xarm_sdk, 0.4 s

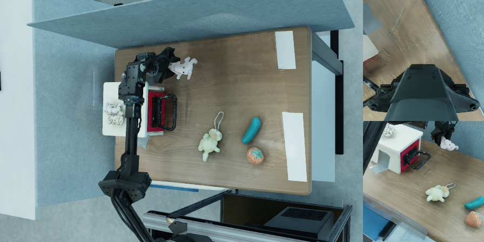R 494 46 67, 17 1 -99, 87 -47 14, 29. Camera 380 -479 913, -3 50 -87, 5 -86 -50
arm.set_servo_cartesian([494.0, 45.6, 66.8, 171.7, -5.0, 62.6])
arm.set_gripper_position(476)

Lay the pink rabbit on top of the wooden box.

arm.set_servo_cartesian([491.8, 42.9, 73.8, 171.5, -5.2, 62.5])
arm.set_gripper_position(372)
